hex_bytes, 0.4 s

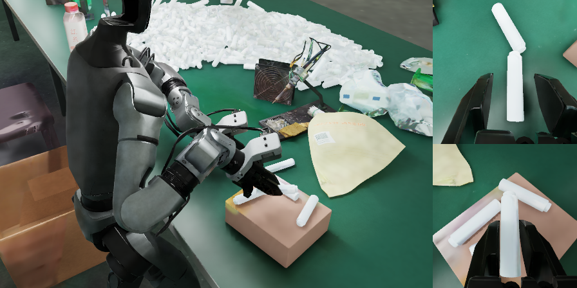R 119 584 608, 77 64 2, 1 2 -100, 17. L 70 655 784, 75 66 0, 0 0 -100, 40. Camera 693, 0 61 79, 100 0 0

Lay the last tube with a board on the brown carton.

73F80B8A180B804809F5B8007FD80080B8017FE7D1
